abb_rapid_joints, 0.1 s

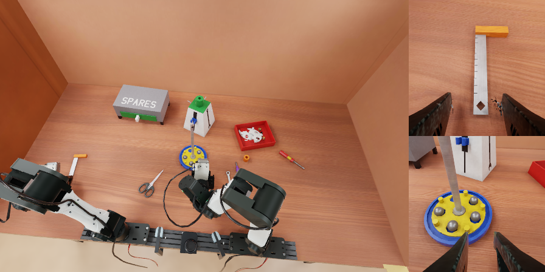R joints 62 100 25 35 50 32, 270 -20 68, 91 7 -41, 8 -100 1, 27. L joints 76 105 44 -9 44 61, 184 545 36, 73 10 -67, 14 -99 0, 52. Camera -132 -47 920, 55 3 -83, 9 -100 2
T_ROB_R: MoveAbsJ [62.3,100.4,25.3,35.5,49.8,31.8], vmax, fine, tool0;
T_ROB_R: g_MoveTo 27.3;
T_ROB_L: MoveAbsJ [76.5,104.6,44.4,-9.3,44.1,61.4], vmax, fine, tool0;
T_ROB_L: g_MoveTo 52.0;

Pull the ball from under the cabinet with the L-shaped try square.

T_ROB_R: g_MoveTo 27.0;
T_ROB_L: MoveAbsJ [75.9,107.3,42.4,-4.5,43.4,60.2], vmax, fine, tool0;
T_ROB_L: g_MoveTo 52.2;
